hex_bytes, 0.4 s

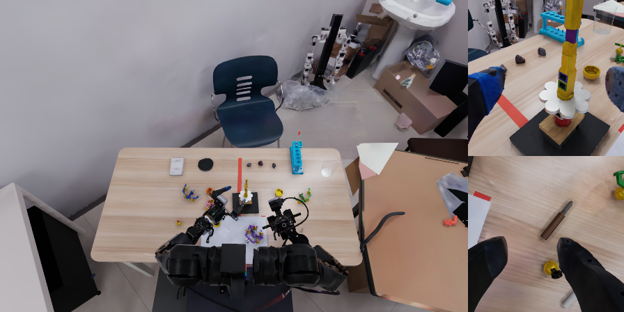R 180 1158 409, 4 84 55, 93 -23 29, 34. L -5 1092 485, 70 1 72, 72 2 -70, 80. Camera 1249, -1 85 53, 100 2 0

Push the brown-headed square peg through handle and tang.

7C285882B7E3610B19A0C8008008008008008001DD
